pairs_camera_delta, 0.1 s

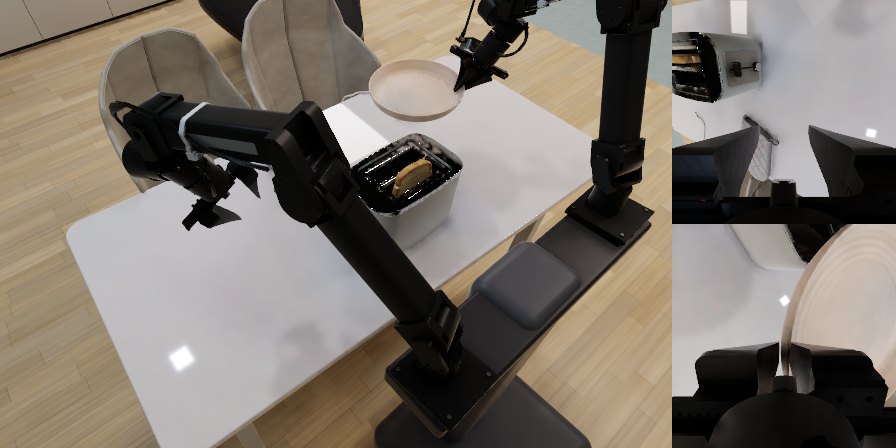R 299 -329 1113, -47 59 66, -88 -23 -42, 8. L -161 -33 824, 41 33 85, -68 73 5, 50. Camera 911, -1 -63 -77

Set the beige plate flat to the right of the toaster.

R: position x=+27 y=-11 z=+19 rotation rx=-0.9 ry=+1.6 rz=+1.4 grip=-8 | L: position x=+0 y=+0 z=+0 rotation rx=-0.1 ry=+0.0 rz=+0.0 grip=+1
